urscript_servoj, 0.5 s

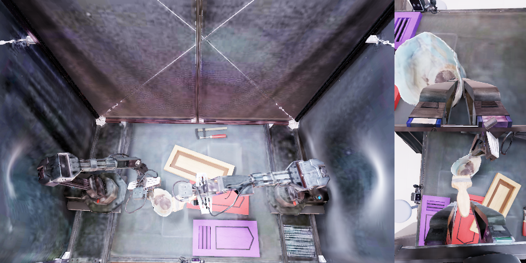R joints 8 4 -8 -1 63 1, -62 16 282, -6 49 -87, 99 12 0, 27. L joints 25 -13 55 -47 60 135, -37 221 100, -60 -22 -77, -16 98 -15, 5. Camera -217 4 1241, 43 0 -90, 1 -100 1
servoj([0.1415, 0.0637, -0.1377, -0.0173, 1.1077, 0.0186]) # right
rq_move(147) # right
servoj([0.4401, -0.2244, 0.9529, -0.8119, 1.0532, 2.3581]) # left
rq_move(234) # left

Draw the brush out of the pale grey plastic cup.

servoj([0.0938, 0.2445, -0.2588, -0.0157, 1.0280, 0.0134]) # right
rq_move(192) # right
rq_move(244) # left
